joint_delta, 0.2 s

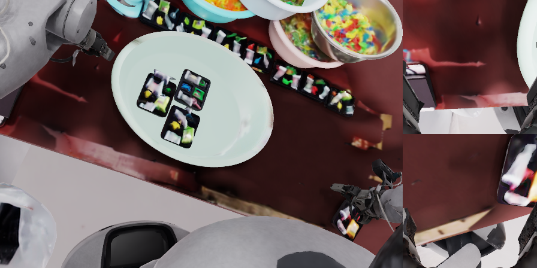R joints 74 -41 -145 -122 68 1 -7, 148 -526 93, 14 -13 -98, -70 -71 -1, 120. L joints 15 -48 -17 -82 16 13 -67, 540 208 181, 32 -14 -94, -41 -91 0, 120. Camera 145 198 858, 25 -34 -91, -9 -94 33

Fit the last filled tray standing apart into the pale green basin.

R480521472541496466505501 L500500500500500500500501
